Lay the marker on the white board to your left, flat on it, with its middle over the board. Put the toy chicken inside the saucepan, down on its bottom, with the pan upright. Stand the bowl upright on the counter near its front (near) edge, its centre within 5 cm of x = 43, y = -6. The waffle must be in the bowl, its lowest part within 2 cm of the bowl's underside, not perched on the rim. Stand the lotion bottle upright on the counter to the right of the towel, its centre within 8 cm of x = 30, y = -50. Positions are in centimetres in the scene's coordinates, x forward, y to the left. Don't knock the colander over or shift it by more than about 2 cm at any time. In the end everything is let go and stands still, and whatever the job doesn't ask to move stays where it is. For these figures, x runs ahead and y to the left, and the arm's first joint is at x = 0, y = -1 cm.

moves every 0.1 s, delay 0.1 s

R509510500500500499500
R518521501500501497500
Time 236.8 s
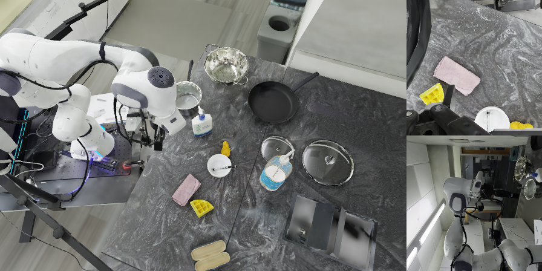C564 R451732357484599496504504600088e346663390

R534539501500501494494
R546555503501502492494
R554566505501503492491
R557571505502504491500
R559572505502505491492
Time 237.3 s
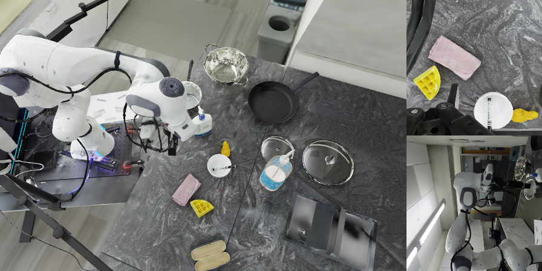C564 R464747357491599496505505600080e355663389

R560571504502505490495
R560569503501505490492
R560568503501505490495
R560568503501505490492
R561568502501504490500
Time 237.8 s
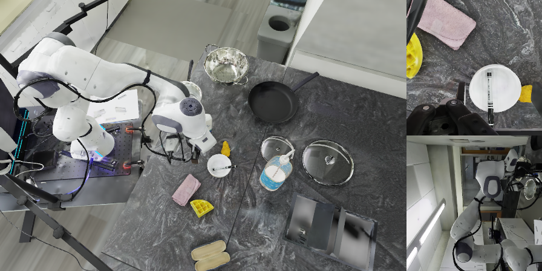C564 R488776359504600497509503600068e377666388

R561565501501504490493
R561561501501504491500
R553549500501503492500
R545539500501502494500
R531522499501501495500
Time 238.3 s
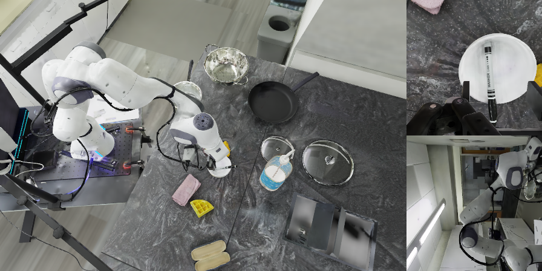C564 R504797360513599497513501599061e395673388

R521509498501500497500
R513500498
R509496498
R506496499
R505497499
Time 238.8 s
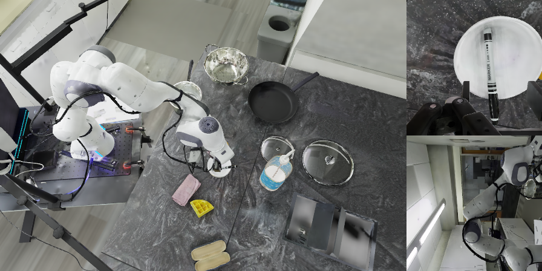C564 R509801360515599497514501599061e401677388

R503498499
R502499500
hold
hold
hold
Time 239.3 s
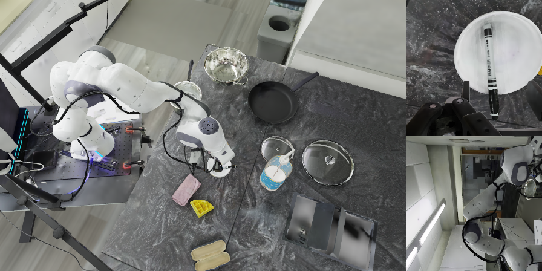C564 R510800360516599498514500599061e401677388

hold
hold
hold
R500510498500496500481
R500519496500491500481
R501526495500490500474
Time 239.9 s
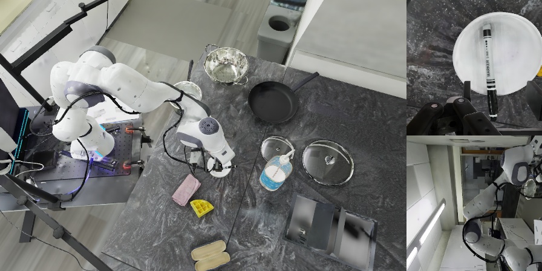C564 R510801360516599498511500599054e401678387

R502529494500490499484
R504529496499493499493
R506527497499496499500
R507524499
R507523500
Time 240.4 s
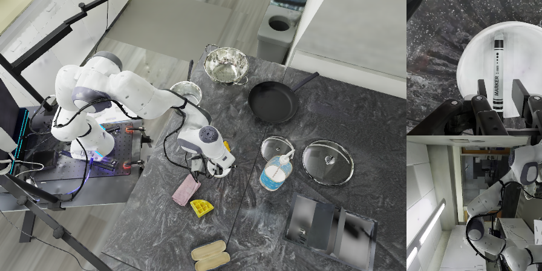C564 R510812359516599500502500600032e406682385

R506515500
R505508500
R504502499
R503499500
R502498500
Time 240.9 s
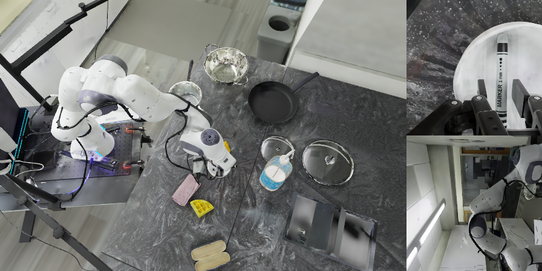C564 R511817359516599500502500600032e409685385

hold
hold
hold
hold
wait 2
R499500500500500500467
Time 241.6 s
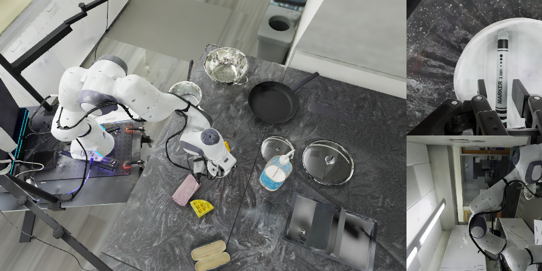C564 R512816359516599499501500600032e409685385

R499500500500500500467
R499500500500500500470
R499500500500500500479
R499500500500500500489
R499500500500500500489
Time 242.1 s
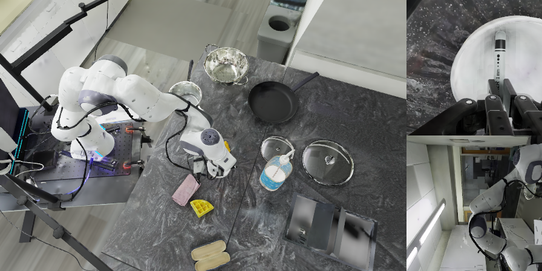C564 R512816359516599500501500600011e409684385

R499500500500500500489
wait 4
R499486500
R499473500
R499451501500498501490
R497434501500497502490
R491418503498490504490
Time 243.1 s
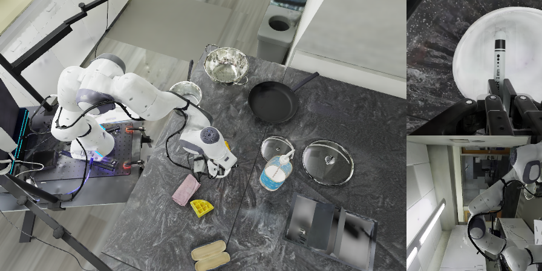C564 R513811359518598500501500600011e407682385

R486408504496484506490
R477407508493478508490
R469409513492475508490
R457420524491473509490
R447430532491471509490
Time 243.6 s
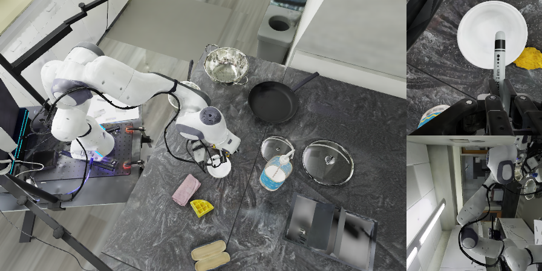C564 R510780362515599500478504598011e391672387

R434450541490471509490
R424465546490472509490
R416484548491474508490
R413495548491475507490
R413506546491478506490
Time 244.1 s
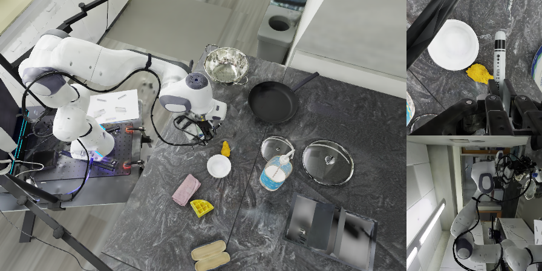C564 R489764382507600495442509581011e369664392

R413512545492479506490
R415518544492481505490
R418521542492482504490
R422523540492483503490
R425524540493483501490
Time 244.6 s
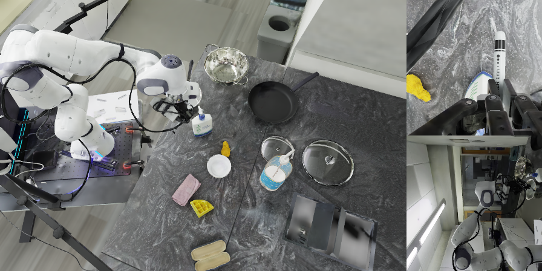C564 R463771401501599490424508565011e351662394

R429525540493483500490
R431525540494483500490
R432525541494483499490
R433525543495484499490
R434525545496485499490
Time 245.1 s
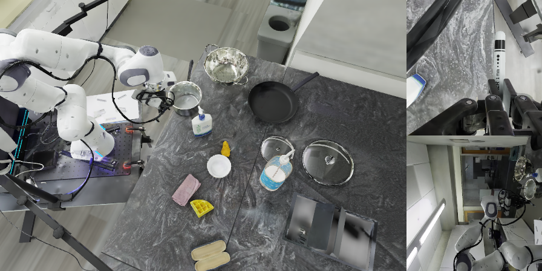C564 R437783419499599483410507543011e337664393

R435525546496485500490
R436525547496486500490
R437525548496486500490
R438527548497486500490
R439530548497487500490
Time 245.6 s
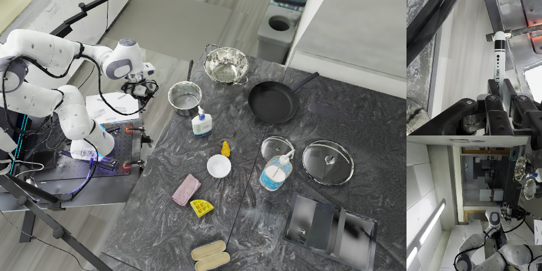C564 R411794437501597477402506521011e331665391

R441538547497486501490
R443545547496486502490
R450557543496484504490
R456566539495483506490
R470565529495485506490
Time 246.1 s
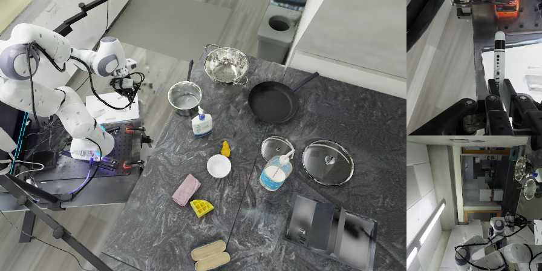C564 R389811452508596473400506495011e342664398

R480561524496488507490
R489549520497494506490
R495539517499498505490
R499532515500501503490
R503527512
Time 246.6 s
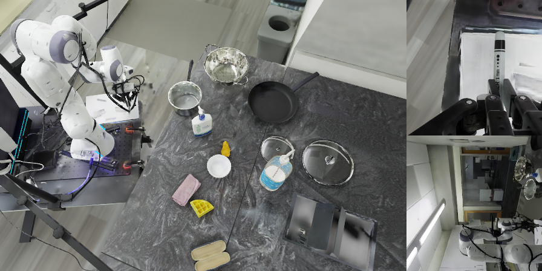C564 R383827456506595470402500482011e364665414

R505518509
R505511508
R506506508
R507502508
R508501507500501497490
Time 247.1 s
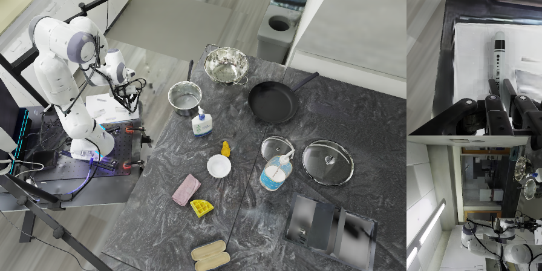C564 R382832457503595470402497482011e374668419

R508501506500501497490
R507501505
R504501503
hold
hold
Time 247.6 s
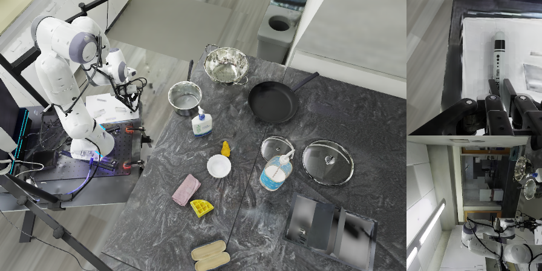C564 R384833459505596471401500483011e375669420

hold
R501499498
R501499497
R501499498
R501499498
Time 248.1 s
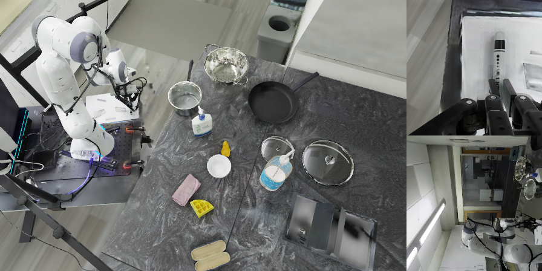C564 R384833458505595470401500483011e376669420

hold
hold
hold
hold
R501499500500500500517
R501499500500500500517
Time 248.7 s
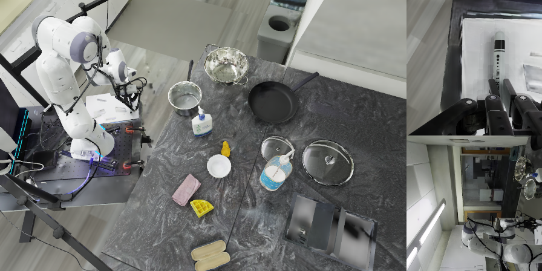C564 R384833458505595470401500483011e376669420

R500499500500500500517
R500499500500500500509
hold
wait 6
R500486503500502500500
R500473506500503500500
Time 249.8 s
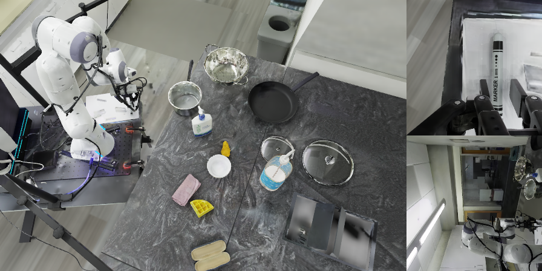C564 R384833458505595470401500484028e374669419

R516456501499509501507
R534443493498514500507
R555439482498517500509
R566441475498517500500
R571446470498518501508
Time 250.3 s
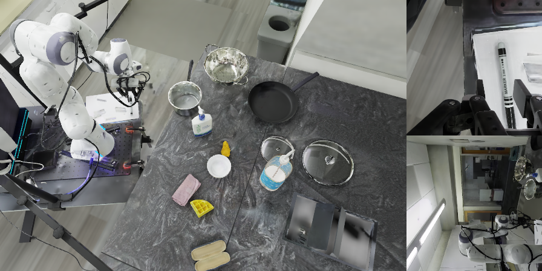C564 R392817457499594466400498499036e362664411

R570450469498519503505
R569453470498520504509
R568455472498520504505
R569456474498520504509
R570457474498520504506
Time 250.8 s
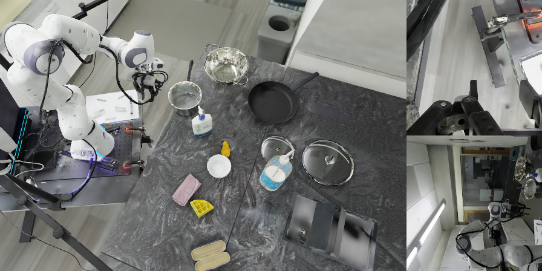C564 R419797446489593464403499525048e357663404

R572458473497520504509
R574461472497519505505
R576463472496520505509
R578465473496520505505
R580467473496521505509
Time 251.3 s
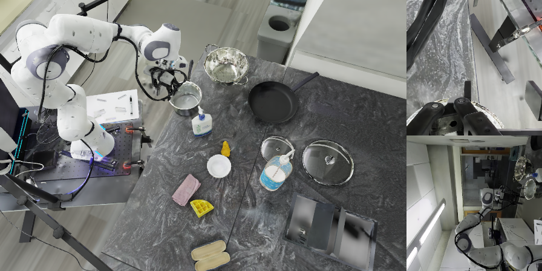C564 R445776434477591466414497551063e366664403

R581468473495522505500
R583469473495522505509
R584469472495521505505
R587476471495523505510
R590482470494525505506
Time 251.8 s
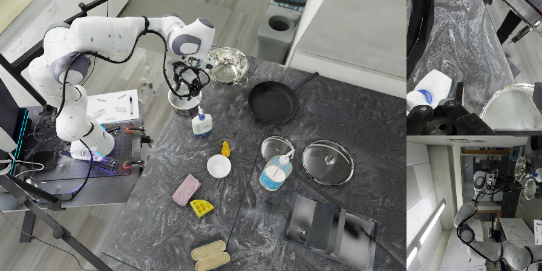C564 R468760425467589470428496569072e384669402

R584507472494529505513
R577530476493531505507
R556548484494527505509
R538555492495523505500
R523543499497515504500
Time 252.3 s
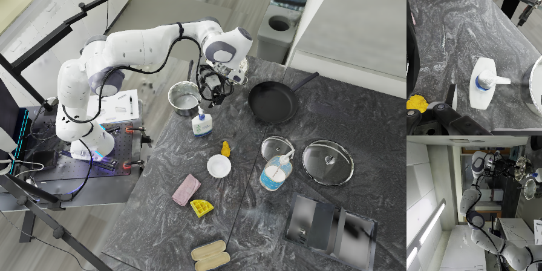C564 R491759415455586477453500588087e407683403

R514528501499510503500
R509515501500506501500
R507509500500505501500
R505509499500504501500
R505512499500503501500
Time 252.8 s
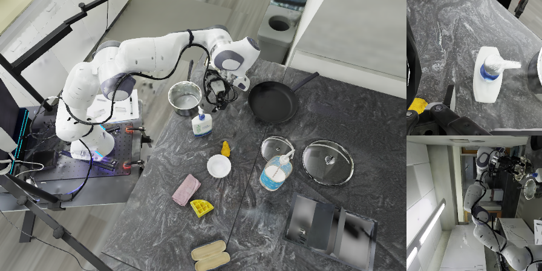C564 R494765416452585479460500592088e414689403

R504513498
R504512498
R503508499
R502503500
R501499501
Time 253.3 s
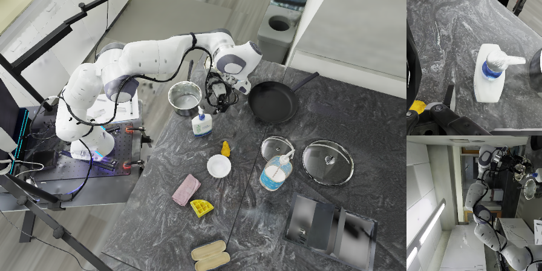C564 R495769415450584480463500593088e416692403

R501497501
R500497501
R499498500
R498499500
R498499499
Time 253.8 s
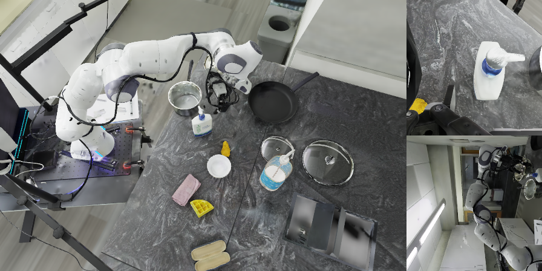C564 R496768416451585480463500593088e416692403

R498499499
R498499499
R498499499
R498499499
R498499499
R498500499
R498501499
R498501499
R498501499
hold
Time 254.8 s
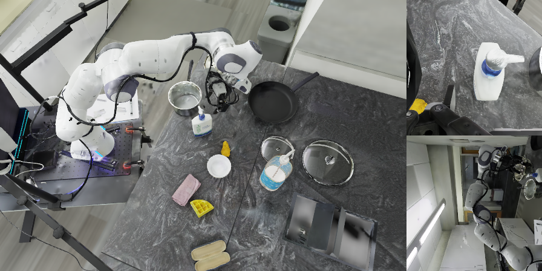C564 R495768415450585480463500593088e416692403

hold
hold
hold
R502501500
R502501500
R502501500
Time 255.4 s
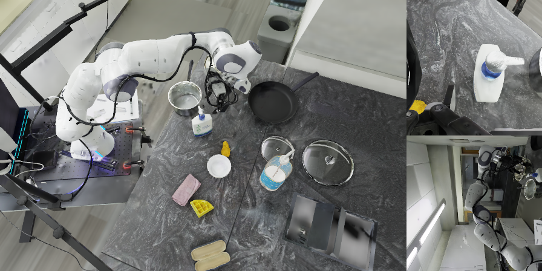C564 R495768415450584480463500593088e416691403

hold
R500512500
R498524500
R496537499
R494546498
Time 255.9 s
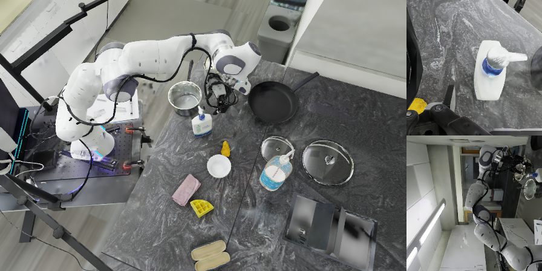C564 R496771415451585480462500593088e416691403

R492545498
R492541498
R491533497
R490527497
R489523496
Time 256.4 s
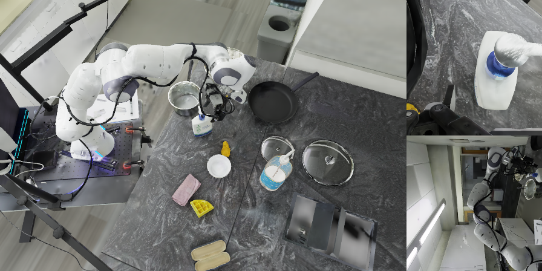C564 R493787414451585480462500592088e416691403

R488521496
R487519496
R487517496
R490511497
R494504499
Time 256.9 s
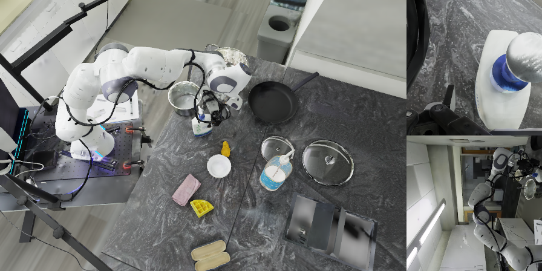C564 R489795413450584480462500592088e415690402

R497499500
R499497501
R500497501
R501498501
hold
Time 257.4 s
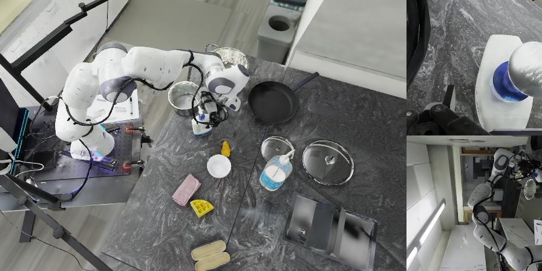C564 R487796412451585480462500593088e414689402

hold
hold
hold
hold
R500500501500501500460
R500500500500501500460
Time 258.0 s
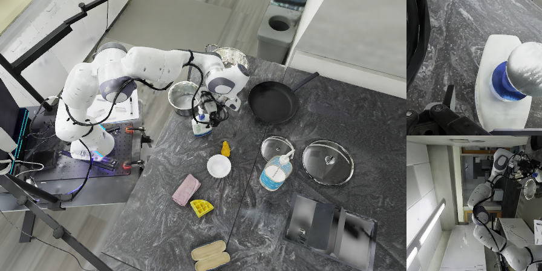C564 R487796412451585480463500593086e414689401

R500500500500500500460
R500500500500500500460
R500500500500500500460
R500500500500500500460
R500500500500500500460
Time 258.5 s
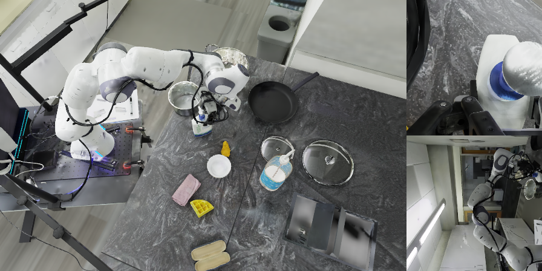C564 R487796412451585480463500593047e414689401

R500501500500500500460
R500501500500500500460
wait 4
R500487499500501500490
R500473498500502500490
R493459481500506500490
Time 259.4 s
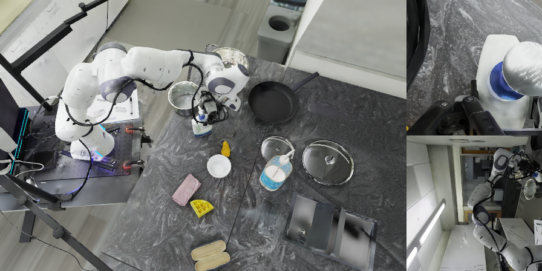C564 R487796412451585481463500593046e414689401

R486445464500510501490
R475447441500512502490
R466456426500512502490
R460471419501511502490
R456483418501509503490
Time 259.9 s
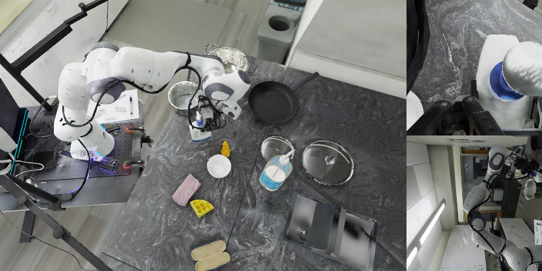C564 R485784395450585486475502597046e408683395

R457490421502508502490
R461493423502508500490
R464493423501507499490
R465491423501507499490
R466490422501506499490
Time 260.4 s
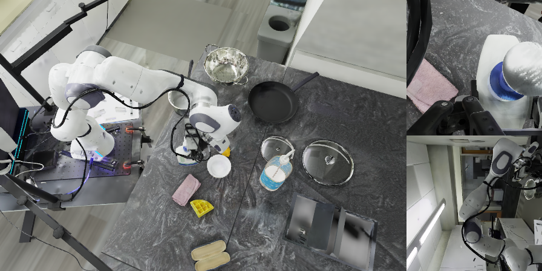C564 R471784364446584494490500600046e400677386

R467490420500506499490
R468490418500506500490
R469490417499506500490
R470491417499506500490
R472492416499505500490
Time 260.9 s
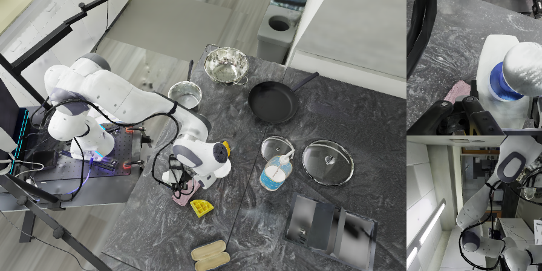C564 R458785334447585503504499600046e396676378

R474493415499505501490
R476493413499505502490
R479497412498505502490
R481500411498504502490
R487508425499504503490
